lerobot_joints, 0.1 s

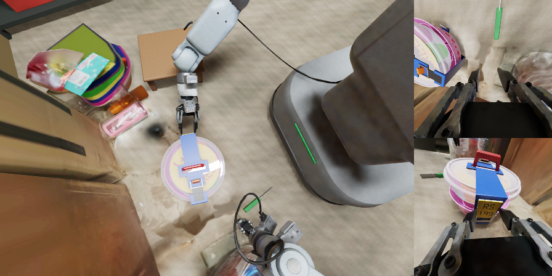R joints -46 41 -24 58 20 38 -38, 415 -226 121, 34 80 -50, 94 -24 25, 52. L joints 22 -34 49 -106 48 -14 56, 365 174 172, 15 -16 -98, -28 94 -19, 39. Camera 418 -16 937, -8 -19 -98, -92 39 0
{"right_j1.pos": -45.8, "right_j2.pos": 40.5, "right_j3.pos": -23.8, "right_j4.pos": 58.0, "right_j5.pos": 19.8, "right_j6.pos": 38.1, "right_j7.pos": -38.5, "right_grip.pos": 52, "left_j1.pos": 22.1, "left_j2.pos": -33.9, "left_j3.pos": 48.5, "left_j4.pos": -106.2, "left_j5.pos": 48.2, "left_j6.pos": -14.2, "left_j7.pos": 56.3, "left_grip.pos": 38}

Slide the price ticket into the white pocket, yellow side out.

{"right_j1.pos": -46.9, "right_j2.pos": 41.9, "right_j3.pos": -21.0, "right_j4.pos": 56.8, "right_j5.pos": 18.4, "right_j6.pos": 38.2, "right_j7.pos": -39.8, "right_grip.pos": 39, "left_j1.pos": 22.1, "left_j2.pos": -33.9, "left_j3.pos": 48.5, "left_j4.pos": -106.2, "left_j5.pos": 48.2, "left_j6.pos": -14.2, "left_j7.pos": 56.3, "left_grip.pos": 40}
